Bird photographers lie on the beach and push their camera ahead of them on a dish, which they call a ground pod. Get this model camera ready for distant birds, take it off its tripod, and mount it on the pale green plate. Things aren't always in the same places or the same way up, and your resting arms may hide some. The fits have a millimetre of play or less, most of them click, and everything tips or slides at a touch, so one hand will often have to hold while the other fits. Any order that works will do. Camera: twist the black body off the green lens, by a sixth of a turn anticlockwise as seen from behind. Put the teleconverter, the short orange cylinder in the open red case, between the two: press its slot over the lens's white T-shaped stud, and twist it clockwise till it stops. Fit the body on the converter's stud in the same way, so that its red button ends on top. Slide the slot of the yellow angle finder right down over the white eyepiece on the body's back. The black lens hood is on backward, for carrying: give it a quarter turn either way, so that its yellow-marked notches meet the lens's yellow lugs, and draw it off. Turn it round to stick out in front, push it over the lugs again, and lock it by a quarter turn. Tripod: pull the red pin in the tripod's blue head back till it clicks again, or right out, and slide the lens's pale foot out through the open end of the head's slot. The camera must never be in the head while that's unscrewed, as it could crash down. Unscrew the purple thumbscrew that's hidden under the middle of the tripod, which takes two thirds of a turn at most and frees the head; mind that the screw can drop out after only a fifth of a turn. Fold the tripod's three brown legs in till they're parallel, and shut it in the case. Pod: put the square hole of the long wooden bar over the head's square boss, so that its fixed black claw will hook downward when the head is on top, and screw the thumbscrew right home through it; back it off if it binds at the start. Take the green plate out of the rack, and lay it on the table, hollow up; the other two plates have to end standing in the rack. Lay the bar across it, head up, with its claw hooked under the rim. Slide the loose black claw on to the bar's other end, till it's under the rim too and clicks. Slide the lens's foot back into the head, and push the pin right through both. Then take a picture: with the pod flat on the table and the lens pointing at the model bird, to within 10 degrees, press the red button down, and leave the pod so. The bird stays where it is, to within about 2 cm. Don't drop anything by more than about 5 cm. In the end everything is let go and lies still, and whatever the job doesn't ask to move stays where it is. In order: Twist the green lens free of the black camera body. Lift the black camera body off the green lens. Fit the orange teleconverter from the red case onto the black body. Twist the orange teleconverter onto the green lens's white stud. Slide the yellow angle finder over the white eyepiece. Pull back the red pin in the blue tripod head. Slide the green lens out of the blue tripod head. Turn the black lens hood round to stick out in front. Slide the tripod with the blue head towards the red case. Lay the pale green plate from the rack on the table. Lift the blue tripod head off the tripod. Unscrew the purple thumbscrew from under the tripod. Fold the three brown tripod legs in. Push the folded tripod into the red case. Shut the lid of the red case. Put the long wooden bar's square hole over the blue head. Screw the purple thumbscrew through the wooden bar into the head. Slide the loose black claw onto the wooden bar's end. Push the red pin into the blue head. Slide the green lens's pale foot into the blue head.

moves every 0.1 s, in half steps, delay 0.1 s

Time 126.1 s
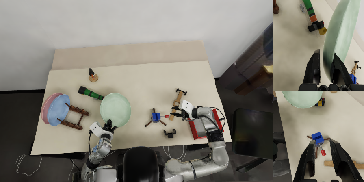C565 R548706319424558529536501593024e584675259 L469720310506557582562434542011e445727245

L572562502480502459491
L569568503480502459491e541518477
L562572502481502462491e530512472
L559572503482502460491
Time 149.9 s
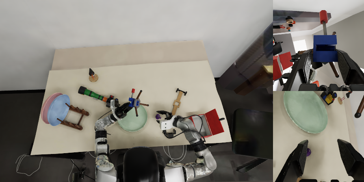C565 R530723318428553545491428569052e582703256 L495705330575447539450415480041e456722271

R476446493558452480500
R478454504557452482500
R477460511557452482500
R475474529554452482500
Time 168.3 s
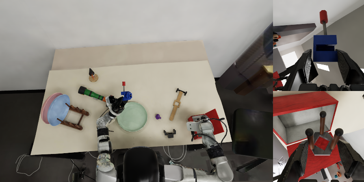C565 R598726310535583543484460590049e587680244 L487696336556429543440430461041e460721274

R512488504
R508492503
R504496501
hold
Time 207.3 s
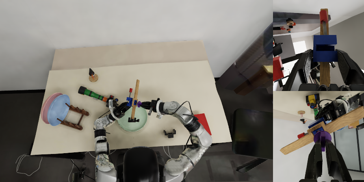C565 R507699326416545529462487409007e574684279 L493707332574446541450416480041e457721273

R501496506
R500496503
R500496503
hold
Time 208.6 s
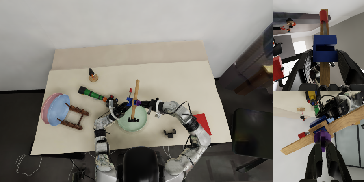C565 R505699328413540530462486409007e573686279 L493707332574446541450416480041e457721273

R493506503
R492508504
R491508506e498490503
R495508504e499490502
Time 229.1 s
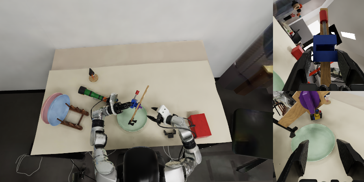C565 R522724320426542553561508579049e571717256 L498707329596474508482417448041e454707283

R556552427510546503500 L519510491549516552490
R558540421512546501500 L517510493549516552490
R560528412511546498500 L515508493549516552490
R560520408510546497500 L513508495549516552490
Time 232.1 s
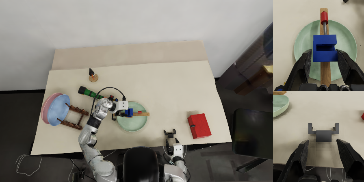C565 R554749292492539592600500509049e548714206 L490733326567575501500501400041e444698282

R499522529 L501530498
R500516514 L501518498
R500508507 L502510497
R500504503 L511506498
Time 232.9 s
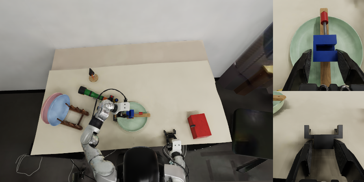C565 R554752295492541591600500509032e549718210 L493737326567575501501501400041e445701282

R502500501500500500469 L528500498
R500500500500500500469 L520506497
R500500500500500500469 L511508498
R499478502498496499490 L506506499
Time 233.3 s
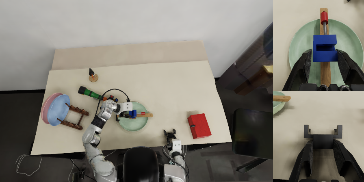C565 R554752295492541591600500509032e550717210 L496737326566575501501501400041e447701283

R496456502498492496490 L507506497
R488448516494474491490 L504504498
R481452531489460487490 L504504498
R476464541483446483490 L502504497
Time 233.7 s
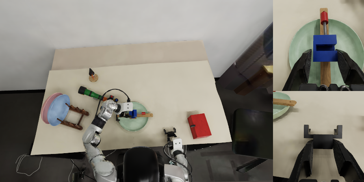C565 R553745298483545587597494523032e557716214 L496737326566575501501501400041e447701283

R474472543478440482490 L504504498
R476484541475438480490 L502502497
R478490541473440479490
R481500541473442479490
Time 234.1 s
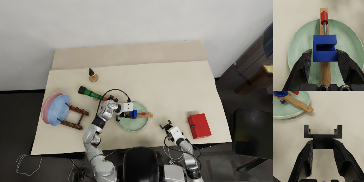C565 R548740307459559570579486559032e573714231 L496738325566575501500501400041e447701283

R481506541473440479490
R483514542473440479490
R484516543475438477490
R488524545474438474490
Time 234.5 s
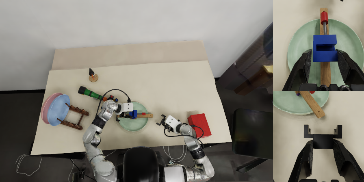C565 R542740315445573541548489587032e579708253 L496738325566575500500501400041e447701283

R490530545475438473490
R494536543478442472490
R493538537479444475490
R486530530485460480490
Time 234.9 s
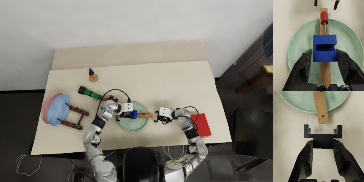C565 R537745323445583508511497599032e573704272 L496738325566575500500501400041e447701283

R478522521492472484490
R485506514497488490490
R495494514502496497490
R505488513
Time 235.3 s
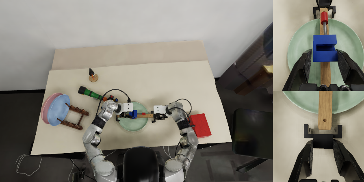C565 R534749324451587497499503600032e566704280 L496738325566575500500501400041e447701283

R502488514
R502486514
R502486514
R502488511
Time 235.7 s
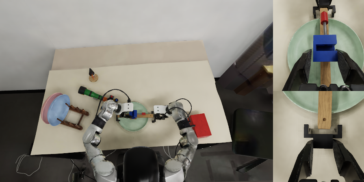C565 R535749324451587497499502600032e566704280 L496738325566575500500501400041e447701283

R500488510
R500492507
R499494504
hold
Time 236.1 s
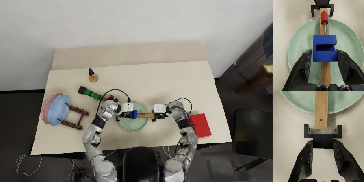C565 R535748325451587499500501600032e566703280 L496738325566575500500501400041e447701283

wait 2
R495498497
R490496493500502497490
R487496494
R492502494
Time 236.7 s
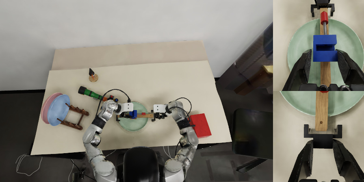C565 R533746325451587499500501600032e566703280 L496738325566575500500501400041e447701283

R498506496
R501506496
R501506496
R501506498
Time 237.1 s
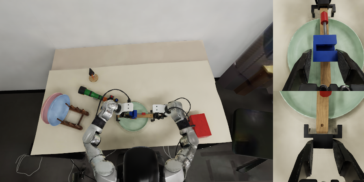C565 R533746324451587499500501600032e566703280 L496738325566575500500501400041e447701283

R501506498
R501504498
hold
hold
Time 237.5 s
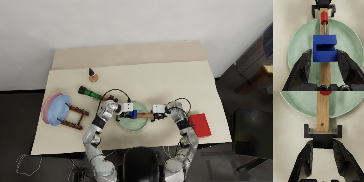C565 R533747324452588499500501600032e566703280 L496738325566575500500501400041e447701283

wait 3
R497500500
hold
hold
R492500501
R487500501
R486498502
R486498502
R483498503
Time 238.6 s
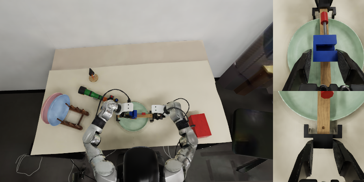C565 R531747324452588499501502600032e566704280 L496738325566575500500501400041e447701283

R484498501e500488507
R487498501e501488506
R491498499
R496498499
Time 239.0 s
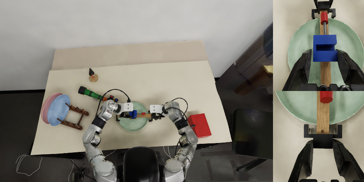C565 R529747325453588499500501600032e566703281 L496738325566575501500501400041e447701283

hold
hold
R490498500
R483498500499500504490
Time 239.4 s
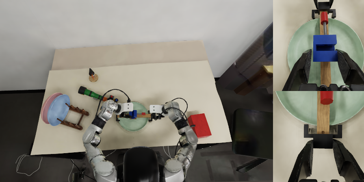C565 R529747325452588499500501600032e565703281 L496738325566575501500501400041e447701283

R478498499
R480498501
R478498499
R476498500
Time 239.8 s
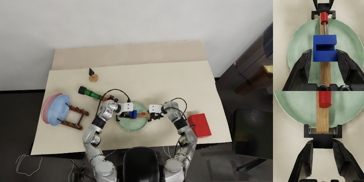C565 R528747325452588499501501600032e565703282 L496738325566575501500501400041e447701283

R474500499
R474500499
R480500498
R484498498
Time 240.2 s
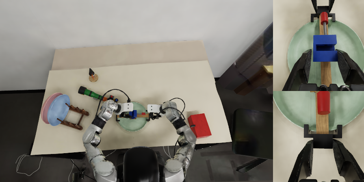C565 R525747325452587500502501600032e564703282 L496738325566575501500501400041e447701283

R490498497
R490498497
R490498497
R490498497
R490500497
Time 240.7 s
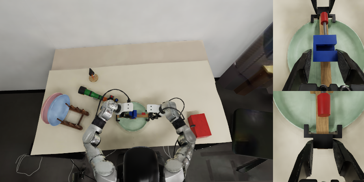C565 R525747325452588500502501600032e563703282 L496738325566575501500501400041e447701283

R491500499
R491500499
R494500498
R494500498
R494500498
R494500498
R496500499
R496500499
R496500499
R496500499
R496500499
R496500499
R496500499500498503519
R496498499500498503519
R496498499500498503516
hold
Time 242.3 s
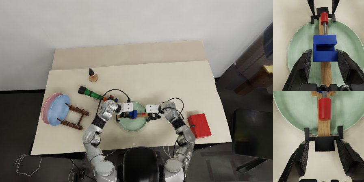C565 R524748325451587499500501600049e563703282 L496738325566575501500501400041e447701283

hold
hold
hold
R513476499 L500500500500500500523
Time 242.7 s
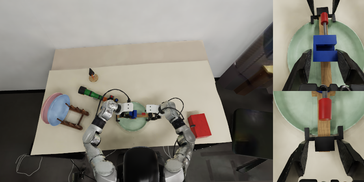C565 R524748325451587499500501600049e564703282 L496738325566575501500501400041e447701283

R524454500 L500500500500500500523
R517450500500502514487 L499502502499500502519
R509458504498506523487 L489506505498496503500
R490468503498504538492 L489506505499496504500
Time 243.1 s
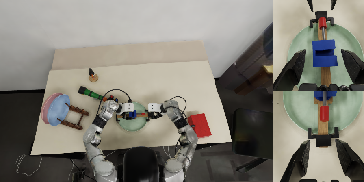C565 R524740325443582499498500600037e565702282 L498737325567574500499501400062e447701283

R486474502497504542500 L490506503
R480478503498504548500 L474486501
R478476504498504548500 L460464498
R489484505498504530500e500504497 L450448501505500503491
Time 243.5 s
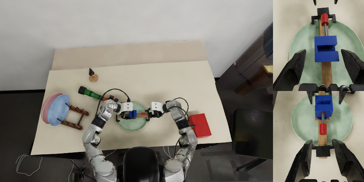C565 R519735325422563499499500600036e565704280 L493736326565576501501501400062e446699283

R502494504499504512500 L453440504509500504491
R512506501 L444442517522502518494
R510508500 L435442525534502529500
R512506501 L429458535544504538500
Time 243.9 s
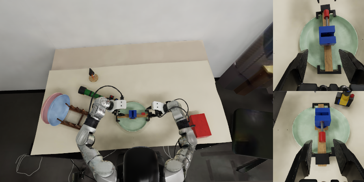C565 R518734325418557499499500600036e565705280 L483725329558581511500513401053e440694281

R512508501 L423472536548502544500
R507506500 L423492539551502546500
R504504501 L421502542552502547500
R504504501 L423516543552502547500
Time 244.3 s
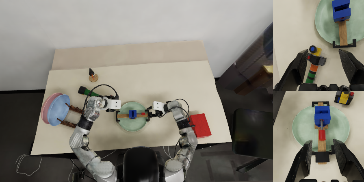C565 R519734325419558500500501600036e566705280 L469722335536586535492540409053e436689277

L420528544551502546500
L420544544552502547500
L420556544552502547500
Re505490503 L420570544552502547500
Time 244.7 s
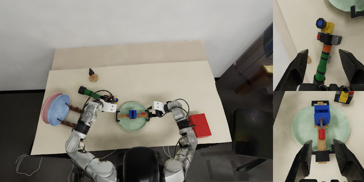C565 R519734325419558500500501600036e566704280 L456729343514579560477562425053e432691273

Re505488503 L418578543554502548500
L442552530536502533500
R496496499 L468522517517500517500
R499496502 L488500506505500506500
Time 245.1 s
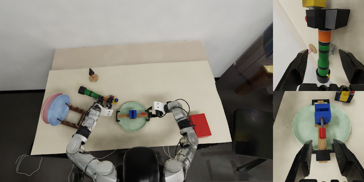C565 R519735325419559499500501600036e566703280 L446739348501565576463571440053e432696270

L494502501
L494500501
L494500501
L496500499
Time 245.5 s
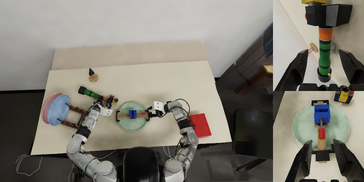C565 R519735325419559500500501600036e566703280 L446739348501564577462571441053e432697271

L496502499
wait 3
R497510500499498512500 L493512507503496500500
R494520501501498523500 L488524516506494499500
R480528501499498522500 L491532530503494500500
